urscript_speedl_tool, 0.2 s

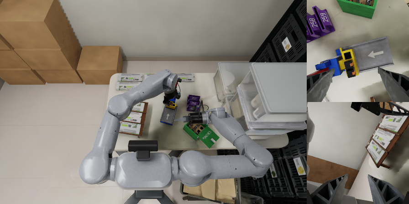R 144 953 393, -97 24 -1, 22 89 40, 29. L 121 1003 550, 18 98 -3, -51 7 -86, 67. Camera 1212, 0 88 48, 100 -1 0

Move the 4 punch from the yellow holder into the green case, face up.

speedl(in_tool([0.067, -0.068, 0.174, 0.74, 0.32, 0.34]), a=5) # right
rq_move(164) # right
speedl(in_tool([-0.018, -0.049, 0.052, 0.00, 0.39, -0.75]), a=5) # left
rq_move(45) # left
